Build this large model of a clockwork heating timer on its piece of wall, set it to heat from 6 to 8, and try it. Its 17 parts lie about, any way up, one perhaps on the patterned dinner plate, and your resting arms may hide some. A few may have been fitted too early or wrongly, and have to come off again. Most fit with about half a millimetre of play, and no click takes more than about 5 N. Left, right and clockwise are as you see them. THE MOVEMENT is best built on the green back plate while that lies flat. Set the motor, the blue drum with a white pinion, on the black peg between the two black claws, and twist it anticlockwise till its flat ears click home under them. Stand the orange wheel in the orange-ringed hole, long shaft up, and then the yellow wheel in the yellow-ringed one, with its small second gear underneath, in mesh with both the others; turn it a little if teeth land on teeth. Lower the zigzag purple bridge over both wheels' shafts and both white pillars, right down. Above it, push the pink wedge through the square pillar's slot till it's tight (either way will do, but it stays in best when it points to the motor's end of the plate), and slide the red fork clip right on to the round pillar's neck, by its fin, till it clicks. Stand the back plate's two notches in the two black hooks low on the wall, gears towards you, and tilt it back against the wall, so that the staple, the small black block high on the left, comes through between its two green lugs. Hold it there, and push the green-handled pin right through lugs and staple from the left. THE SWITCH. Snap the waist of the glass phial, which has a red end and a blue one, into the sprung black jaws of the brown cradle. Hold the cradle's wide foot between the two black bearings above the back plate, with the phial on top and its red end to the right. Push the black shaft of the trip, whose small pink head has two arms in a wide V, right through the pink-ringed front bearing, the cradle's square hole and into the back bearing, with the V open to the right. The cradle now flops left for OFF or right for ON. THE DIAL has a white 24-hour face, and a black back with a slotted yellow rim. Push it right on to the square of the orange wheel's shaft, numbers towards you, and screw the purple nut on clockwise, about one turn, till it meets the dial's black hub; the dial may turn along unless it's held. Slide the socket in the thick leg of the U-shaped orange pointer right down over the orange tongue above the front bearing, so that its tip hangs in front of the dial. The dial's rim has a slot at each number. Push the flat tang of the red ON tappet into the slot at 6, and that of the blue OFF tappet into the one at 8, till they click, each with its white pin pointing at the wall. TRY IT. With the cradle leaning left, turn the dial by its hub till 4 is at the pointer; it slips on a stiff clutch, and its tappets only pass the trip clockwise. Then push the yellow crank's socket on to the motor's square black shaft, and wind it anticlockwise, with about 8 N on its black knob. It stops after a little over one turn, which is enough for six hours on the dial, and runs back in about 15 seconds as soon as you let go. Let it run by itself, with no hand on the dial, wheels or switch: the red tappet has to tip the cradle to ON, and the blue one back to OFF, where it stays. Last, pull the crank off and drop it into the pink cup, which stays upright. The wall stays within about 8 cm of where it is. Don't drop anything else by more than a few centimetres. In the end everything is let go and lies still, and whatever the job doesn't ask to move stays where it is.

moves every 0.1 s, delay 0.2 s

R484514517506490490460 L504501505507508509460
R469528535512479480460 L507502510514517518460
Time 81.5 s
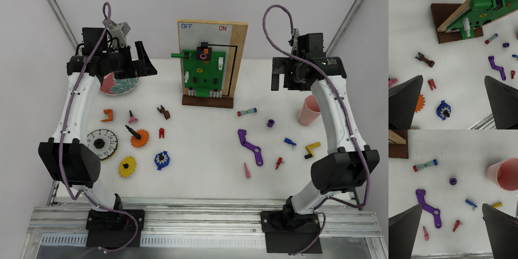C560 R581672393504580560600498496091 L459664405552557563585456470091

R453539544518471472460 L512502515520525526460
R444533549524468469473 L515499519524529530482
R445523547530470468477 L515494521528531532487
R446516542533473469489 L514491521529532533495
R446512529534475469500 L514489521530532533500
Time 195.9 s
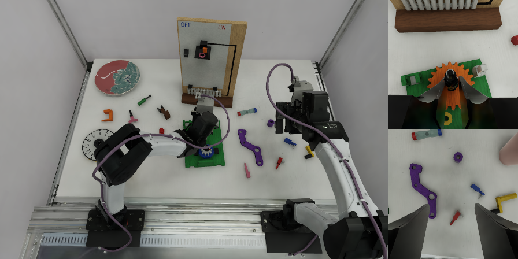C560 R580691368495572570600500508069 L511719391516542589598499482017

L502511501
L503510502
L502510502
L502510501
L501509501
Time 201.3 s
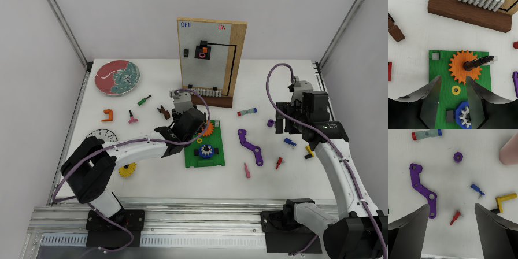C560 R580691368495572569600500508069 L490710383501557582597479514037

L425523459469458487500
L429516454471455486500
L433512446471452487500
L435510439471450488500
L438507432471448489500
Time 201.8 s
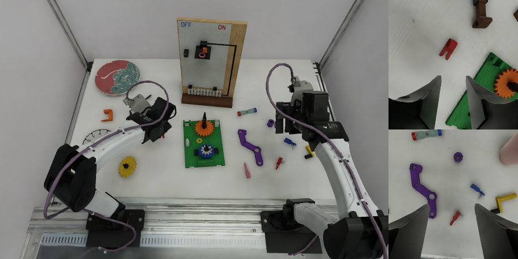C560 R580691368495572569600500508069 L464714376480579557574474562037

L442503426472446490500
L450503425473448492500
L457504426474451494500
L468520442478465497500
L476535456482478499500
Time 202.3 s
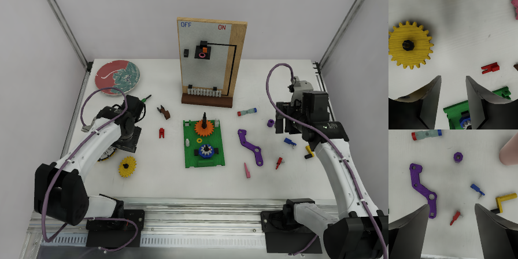C560 R580691368495572569600500508069 L442712358470593520517484597037

L486535467485490500500
L492528475487496501500
L497515485491498501500
L497513487492499501500
L497513485491499501500
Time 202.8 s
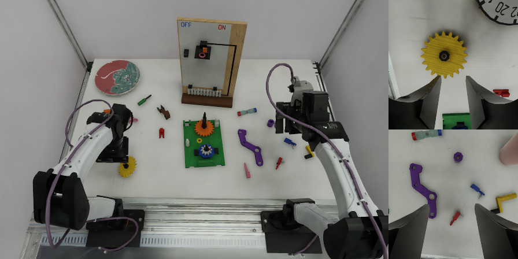C560 R580691368495572569600500508069 L435717349471596503493494600037

L497513484491499502500
L497512485491499502500
L497509488492500501500
L498505492495500501500
L498502494
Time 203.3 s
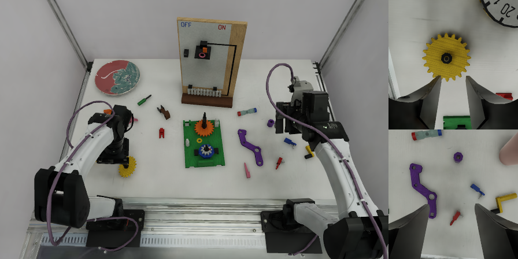C560 R580691368495572569600500508069 L435719347470596500492498600037

L499500495
L499500497
hold
hold
hold
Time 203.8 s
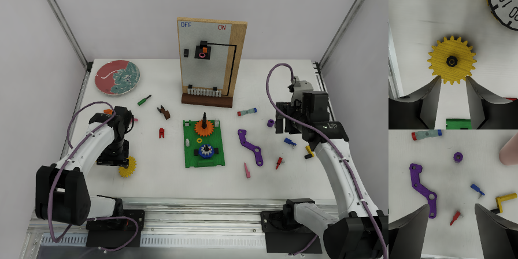C560 R580691368495572569600500508069 L435720346470595496491501600037

hold
L498507501
L497514501501500502500
L496518501
L496517505503500502500
L497511509504500502500
L496509510505500502500
L495508510504500502500
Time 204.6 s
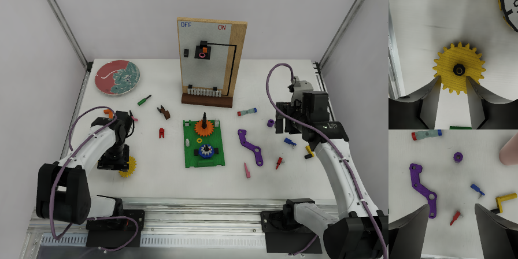C560 R580691368495572569600500508069 L434725343469595493491504600037

L494509509504500503500
L494509508503501503500
L494510508503501503500
L494507508503501503500
L494504508504501503500
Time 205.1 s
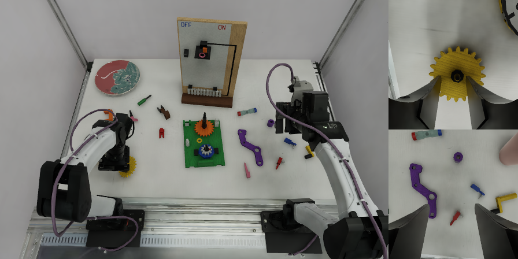C560 R580691368495572569600500508069 L434728344469595494490503599037

L495501508504501503500
L496501507503501502500
L496500507503501502500
L496500507503501502500
L497500505503501502500
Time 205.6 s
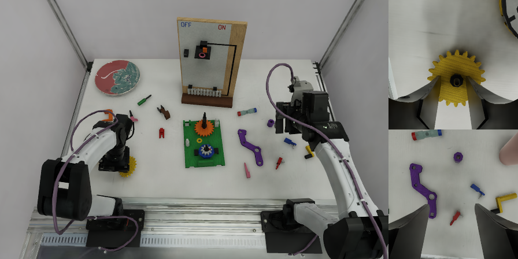C560 R580691368495572569600500508069 L433730344469595495490502599037

L497500503
L498500502
hold
hold
hold
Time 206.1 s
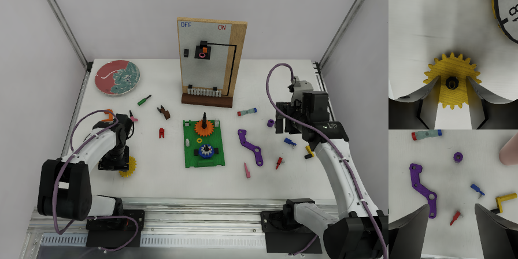C560 R580691368495572569600500508069 L432730345467594497491500600037

L500499500500500500463
L501499500500500500463
L501499500500500500476
L500499500500500500482
L500499500500500500482
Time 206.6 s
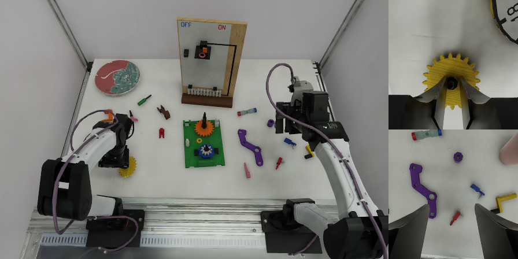C560 R580691368495572569600500508069 L432730346467594497491500600018

L500499500500500500482
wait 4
L501486500
L501473501500501499490
L503459510502513496490
L505452519503524494490
L505450523504537493490
L506450524504546493490
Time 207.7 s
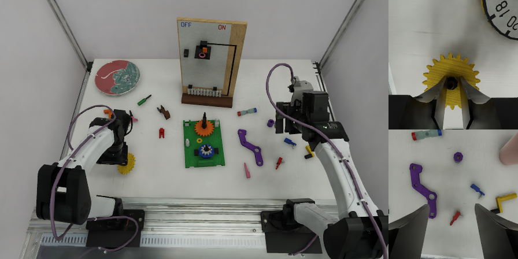C560 R580691368495572569600500508069 L432723348468595501496497600018

L504447524506553495490
L502444524508557498490
L501442524510558503490
L500441523512558507490
L507448524512554509490
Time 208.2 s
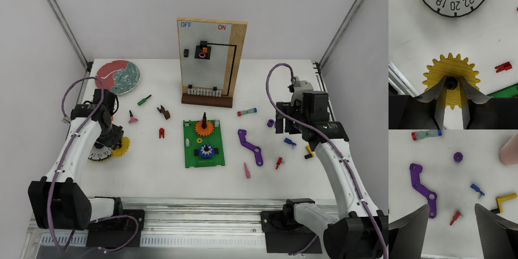C560 R580691368495572569600500508069 L431703357477595523545490589018

L514454526512549510490
L533467530510541508490
L550478534508534506490
L568488535507528503490
L574494535507522502490
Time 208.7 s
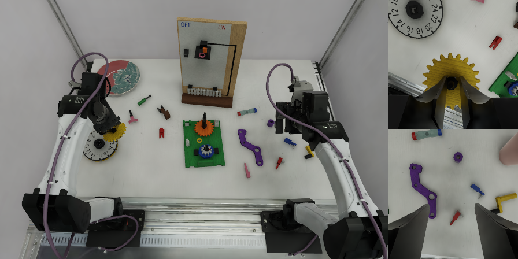C560 R580691368495572569600500508069 L436685365487588545589490545018

L579495530510517501490
L583492528512514500490
L589491521514512498490
L592491515514511496490
L591499511514511495490
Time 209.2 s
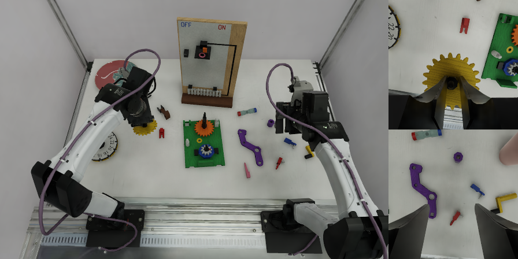C560 R580691368495572569600500508069 L464687369495587549599496516018

L589506509514512494490
L579524518514513494490
L571537526514514494490
L558554532514515496490
L550565533515518497490
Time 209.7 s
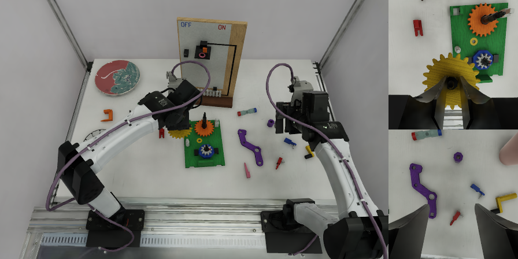C560 R580691368495572569600500508069 L492694369506582557600496495018

L545566529516521497490
L542561527518522496490
L539533523516517493490
L532519516511512493490
L524516506504508495490
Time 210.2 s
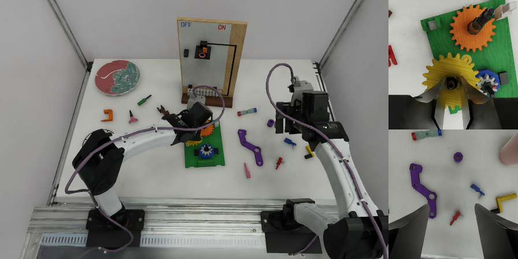C560 R580691368495572569600500508069 L500717375512576564598502478019

L521505503503507494490
L519500501502506494490
L518500500502505494490
L517500501501504495490
L513500501501503496490
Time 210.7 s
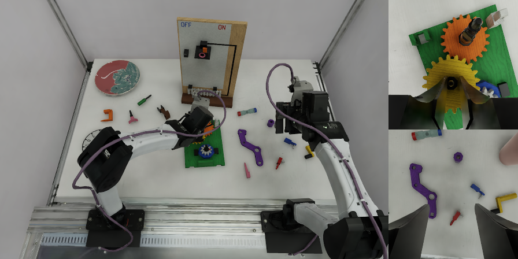C560 R580691368495572569600500508069 L503722378517572567596503472018

L508499502501501497490
L503498502
L501497502
L499498501
hold
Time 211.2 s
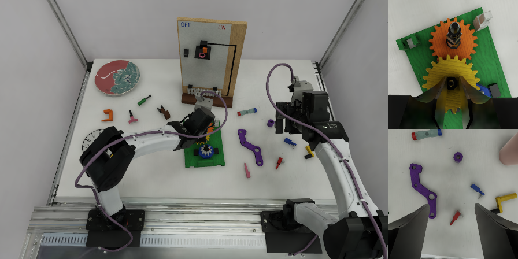C560 R580691368495572569600500508069 L507722378522571567595499469018

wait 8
L500501499512504496490
L500503498524508492490
L501500499523508492490
L507488506518505493490
L507491508508502497490
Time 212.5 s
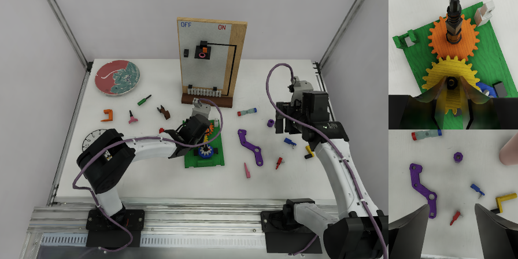C560 R580691368495572569600500508069 L505725376528563572594499465018

L506492508505501499490
L504494506504500499490
L504495505504500499490
L503496505
L502498503
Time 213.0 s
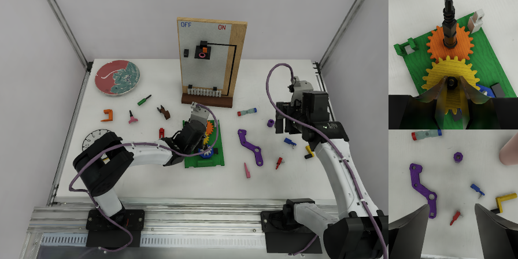C560 R580691368495572569600500508069 L506724376532555577592499462018

hold
L500503500
L500503499
L500502499
hold
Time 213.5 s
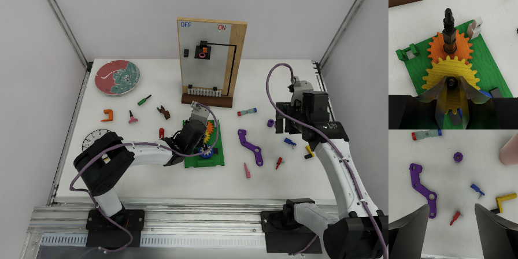C560 R580691368495572569600500508069 L507723377533553578593499462018

hold
hold
L499502499501501500490
L499504499502501500490
L499504499
L499503499
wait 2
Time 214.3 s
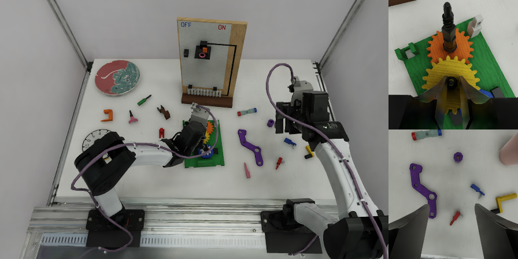C560 R580691368495572569600500508069 L507724377533552579592500461018

hold
L498501500
L499501500
L499501500
hold
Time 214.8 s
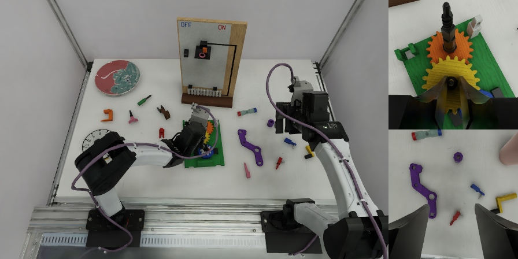C560 R580691368495572569600500508069 L507724377533552579592500461018

L500503500
L500504500
L500506501
L500508500
L500509500
L500509501
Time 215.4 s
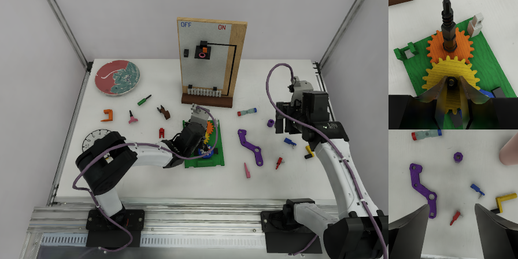C560 R580691368495572569600500508069 L506725377533552579592500461018

L500507501
L500506500
L499504499
L499502499
L499502499
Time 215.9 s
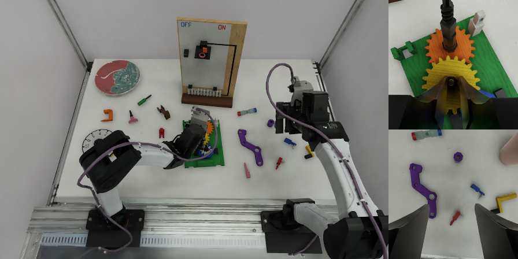C560 R580691368495572569600500508069 L507727377533551579592500461018

L499502499
L500502499
L499502499
L499502499
L500502499
L500502499
L500502499
hold
L500502499
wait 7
L500501500500501500514
L499501499500501500514
L500501499500500500513
hold
hold
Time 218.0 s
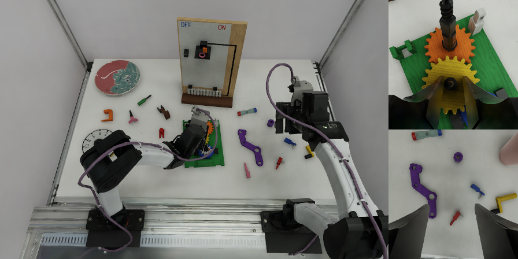C560 R580691368495572569600500508069 L507728377533551579592500461030

hold
hold
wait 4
R493513498499500500476 L495493490
R487526495499500500476 L491487479
R488525495499500500483 L491487480
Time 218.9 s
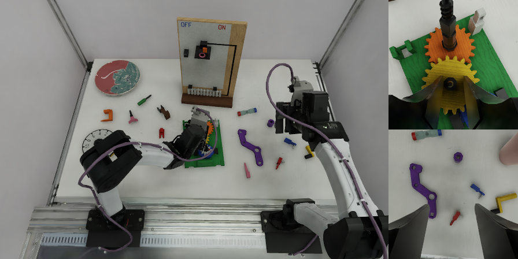C560 R580691368495572569600500508066 L507728377533551579592500461030

R486528492 L487479487
R486524495503502501500 L484472498500498499500
R488519497504503501500 L485475502501497499500
R488522495503503501500 L480471510500497499500
R489522495504504501500 L474472519500497500500
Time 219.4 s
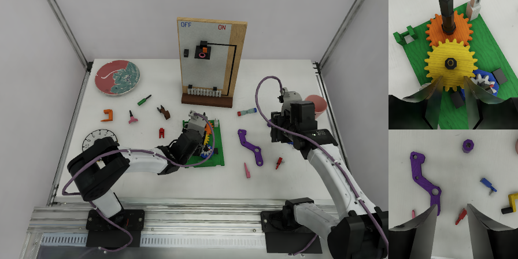C560 R575703365493575566599500511046 L503724370534553578591501459030

R490520495504503501500 L475476519499497501500
R490523492504503501500 L475468520
R490523493505504501500 L477462519501500499500
R492520493504504501500 L483462517
R492523491504503501500 L478459518502500498500
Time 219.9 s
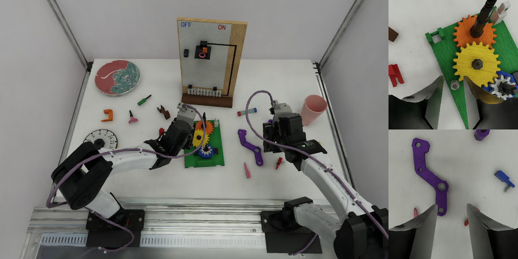C560 R570714360493575566599500511046 L492719374529556577593502464030

R493523491505504501500 L475461516501500499500
R494520492505504501500 L478467513
R494522489504504501500 L472466513500499500500
R495521490505504502500 L470466512499499500500
R496519491505504502500 L474469510
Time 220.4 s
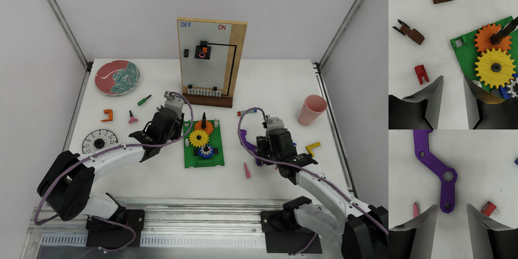C560 R567725354493575566599500512046 L481710379525557578595502468030

R499511495504504501500 L469468509499497500500
R500500503505504501500 L468470505499497501500
R500496505505504501500 L473473504
R501498503503503501500 L468471502499497500500
R501499502502503501500 L465470499498497500500
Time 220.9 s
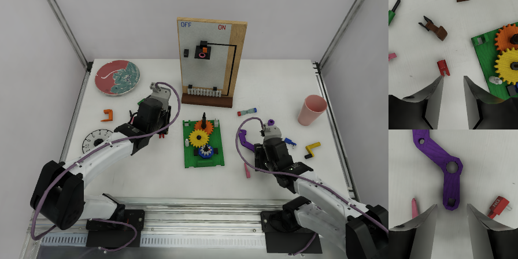C560 R566730351493574567599500511046 L468705381519562576596503474030

L470471499499497499500
L468470496499497499500
L468471492498497499500
L473474493
L472473491498497499500
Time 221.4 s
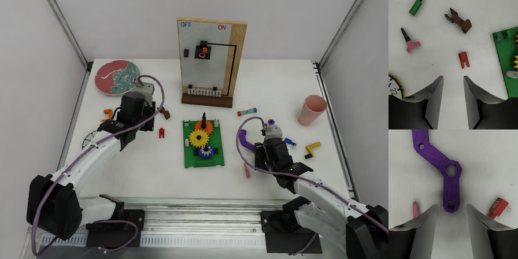C560 R566729352494573569600501509046 L457701380513566574598503480030

L476475489498498499500
L476475488498498499500
L482477492
L486478492501500498500
L490480493501500498500
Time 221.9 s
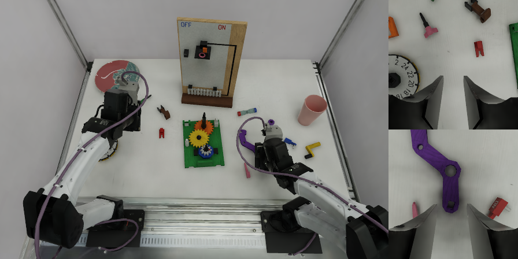C560 R566729352494572569600501508046 L445696375508571570599502487030

L489479494
L490478495503500498500
L492478497503500498500
L493478497503500499500
L493478498503500499500
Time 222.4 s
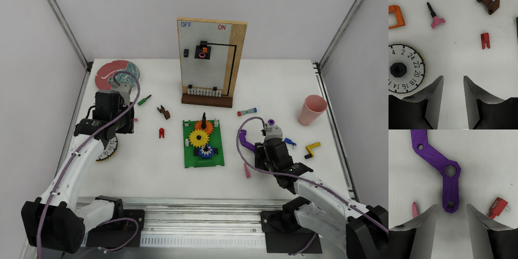C560 R566729352494572569600501508046 L441695371507573568599501489030

L493479498503500499500
L493480499504500498500
L496480501504500498500
L498481503505501498500
L500481504505501499500
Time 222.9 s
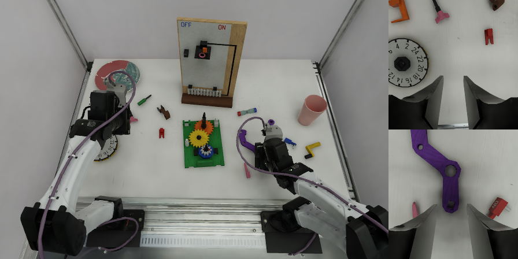C560 R566729352494572569600501508046 L438694369506574567600501491030

L500482505505501499500
L500482505505501499500
L500483504505501499500
L500489502503501499500
L500496501
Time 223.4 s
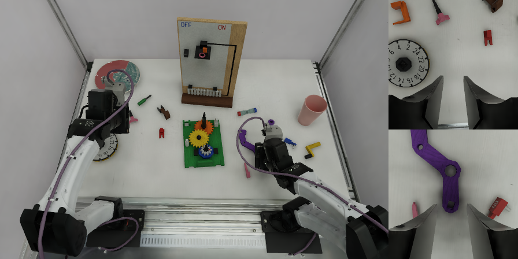C560 R566729352494572569600501508046 L438691370507572569600500490030

hold
L500502500
L500502500
L500502500
hold
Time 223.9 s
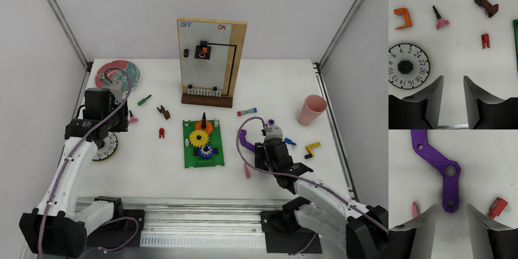C560 R566729352494572569600501508046 L438689370508571570599500489030

hold
hold
hold
hold
hold
hold
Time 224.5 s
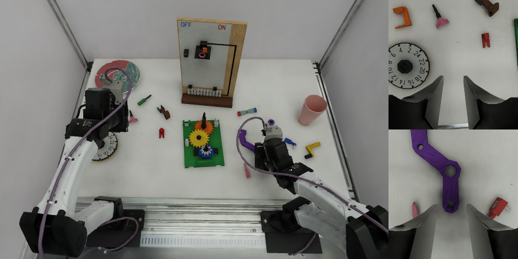C560 R566729352494572569600501508046 L438690370508572569599500489030

R499506505501499500500
R498511510
R498513514
R497510516
R496501517505500502500
R497499516505500502500
R498500515504501502500
